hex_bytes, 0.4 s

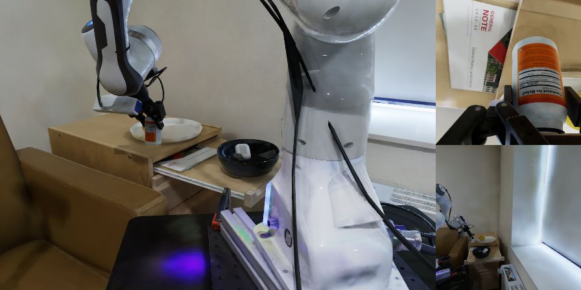R -197 283 967, 25 84 48, -90 2 44, 50. Camera 412, 0 34 94, 100 0 0

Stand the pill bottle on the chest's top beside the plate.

89586B890802767805E3D
